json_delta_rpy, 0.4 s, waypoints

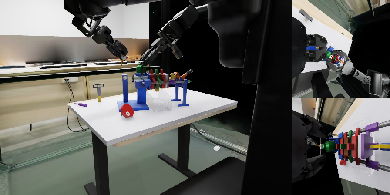R 409 157 215, 26 65 -71, -93 37 0, 68. L 463 229 271, -2 -76 -65, -96 -16 23, 12. Camera -407 690 313, 79 -55 -26, -57 -82 0

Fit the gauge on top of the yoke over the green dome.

{"right": {"position": {"x": 0.3, "y": -0.1, "z": -0.2}, "rotation": {"roll": 0.0, "pitch": 0.0, "yaw": -0.1}, "grip": 0.74}, "left": {"position": {"x": -21.8, "y": -27.1, "z": 31.4}, "rotation": {"roll": -11.9, "pitch": -5.3, "yaw": -11.1}, "grip": 0.00}}
